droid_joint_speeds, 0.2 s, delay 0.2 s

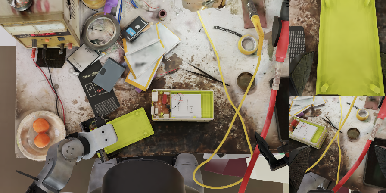R joints 26 -40 -72 -46 32 71 69, 162 -276 194, 74 33 -59, 37 -93 -5, 82. L joints 13 43 -17 -40 5 38 -43, 159 83 14, 30 -59 -75, -91 -40 -5, 81. Camera 101 3 977, 16 0 -99, 1 -100 0

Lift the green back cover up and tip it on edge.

[0.00, 0.00, 0.00, 0.00, 0.00, 0.00, 0.00, 0.00, 0.03, -0.01, 0.00, -0.02, 0.01, 0.00, 0.02, 0.23]
